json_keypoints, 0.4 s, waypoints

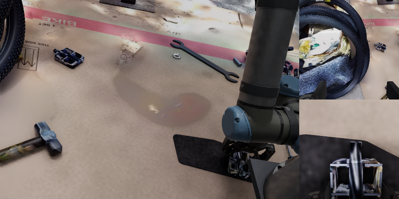R 329 -467 21, 1 0 -100, -13 -99 0, 73. L 368 441 749, 48 -1 -88, -1 -100 0, 87. Camera -237 -61 708, 75 -11 -66, 3 -98 20
{"right": {"points": [328.4, -467.1, 140.6, 335.4, -421.0, 20.6, 323.0, -513.4, 20.6]}, "left": {"points": [310.9, 441.3, 854.2, 367.4, 387.0, 748.6, 368.6, 494.3, 748.6]}}

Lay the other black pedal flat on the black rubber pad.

{"right": {"points": [327.2, -467.7, 140.8, 334.2, -414.5, 20.8, 320.3, -521.2, 20.9]}, "left": {"points": [310.9, 441.4, 854.2, 367.4, 386.9, 748.7, 368.6, 494.3, 748.6]}}
